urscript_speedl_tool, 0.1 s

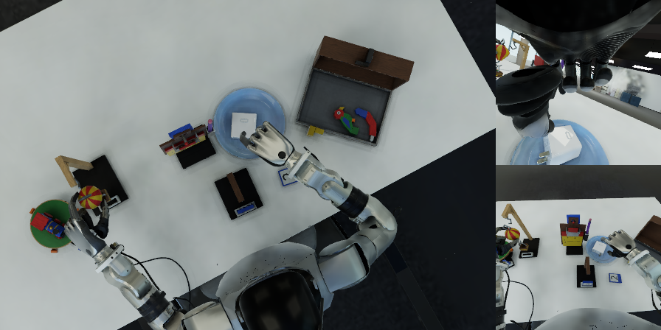R 19 1221 139, -37 88 30, 73 48 -49, 46, tips -9 -62 138, -9 -122 136, 5 -76 88, 19 -80 86, 30 -85 75. L -339 1181 2, 13 30 95, -86 -43 26, 48, tips -6 67 137, -7 129 135, 7 79 84, 22 81 85, 36 82 77. Camera 1339, 0 100 7, 100 0 0

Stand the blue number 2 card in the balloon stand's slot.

speedl(in_tool([0.000, 0.000, 0.000, 0.00, 0.00, 0.00]), a=5) # right
rq_move(103) # right
set_thumb([0.000, 0.000, 0.000]) # right
set_index([0.000, 0.000, 0.000]) # right
set_middle([0.000, 0.000, 0.000]) # right
set_ring([0.000, 0.000, 0.000]) # right
set_little([0.000, 0.000, 0.000]) # right
speedl(in_tool([0.005, -0.001, 0.000, 0.00, 0.00, 0.00]), a=5) # left
rq_move(255) # left
set_thumb([0.000, 0.000, 0.000]) # left
set_index([0.000, 0.000, 0.000]) # left
set_middle([0.000, 0.000, 0.000]) # left
set_ring([0.000, 0.000, 0.000]) # left
set_little([0.000, 0.000, 0.000]) # left
